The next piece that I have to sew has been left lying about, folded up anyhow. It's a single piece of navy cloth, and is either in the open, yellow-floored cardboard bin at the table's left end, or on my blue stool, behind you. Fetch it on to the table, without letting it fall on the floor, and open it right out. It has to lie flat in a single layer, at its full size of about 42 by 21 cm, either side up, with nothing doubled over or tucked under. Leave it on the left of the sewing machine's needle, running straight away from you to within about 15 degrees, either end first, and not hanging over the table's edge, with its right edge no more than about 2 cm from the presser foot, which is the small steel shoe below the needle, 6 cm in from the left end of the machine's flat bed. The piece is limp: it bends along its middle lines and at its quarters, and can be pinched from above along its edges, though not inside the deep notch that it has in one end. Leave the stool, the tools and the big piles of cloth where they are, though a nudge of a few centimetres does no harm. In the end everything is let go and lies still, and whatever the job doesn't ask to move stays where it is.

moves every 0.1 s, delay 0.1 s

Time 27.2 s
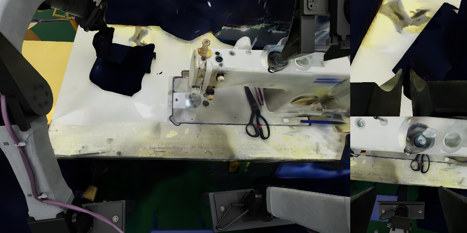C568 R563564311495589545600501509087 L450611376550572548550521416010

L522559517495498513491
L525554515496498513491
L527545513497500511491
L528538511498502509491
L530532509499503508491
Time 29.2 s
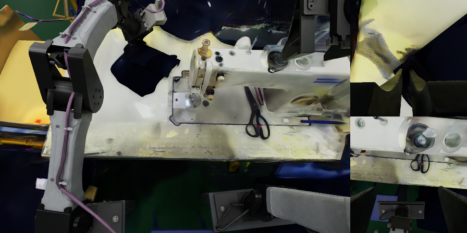C568 R563564310495589545600501509087 L472633386539581545537531412010

L502509496
L502508496
L502507496
L502506496
L502505496
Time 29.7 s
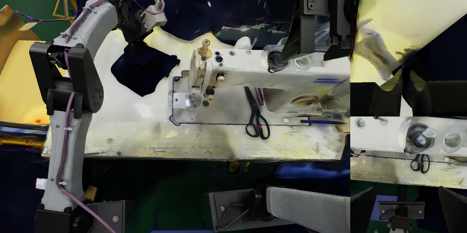C568 R563564310495589545600501509087 L472634386539581545537531412010

L502505496
L502505496
L502505496
L502505496
L502505496
L502505496
L502505496
L502504496
L502504496
R490507491501492500492 L497499487497498495491
R480515483501484499492 L493493478495496489491
R465523469502472499481 L490490467493493486491
R454525461504464499485 L488487463493491485491
R449529457505458500477 L484486461494489487491
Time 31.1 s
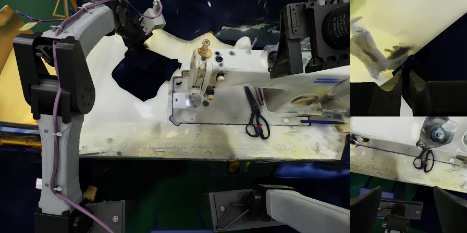C568 R554572303487589543595500530066 L472634378545578544541526413010

R448532458505456500484 L482484460495488490491
R447536464504455499477 L481483460496487493491
R446539468503456499485 L481482461497486495491
R448541476504461500485 L481482461498486496491
R450541480505467502492 L479482462498485497491
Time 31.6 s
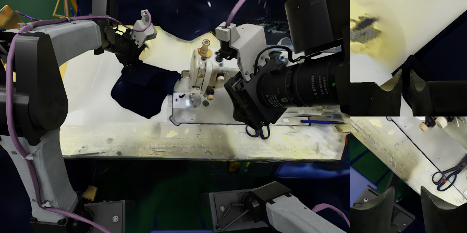C568 R532588289464587533562495578034 L469635360546577544553516417010

R451542486505470503489 L477481463499484498491
R452544490505472504493 L476481465499484499491
R452546494504472503489 L475480466500484499491
R452549495503472502493 L475480467501483500491
R452552496503471501490 L476480468501483500491
